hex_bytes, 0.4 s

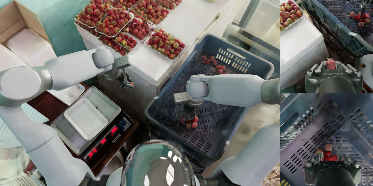R 209 1076 399, -1 100 -1, -14 0 99, 45. L -60 982 527, 35 92 15, 20 8 -98, 28. Camera 1277, -2 90 44, 100 2 0

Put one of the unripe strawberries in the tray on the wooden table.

8038028008007FF80092356D6C18158397168BEBDF
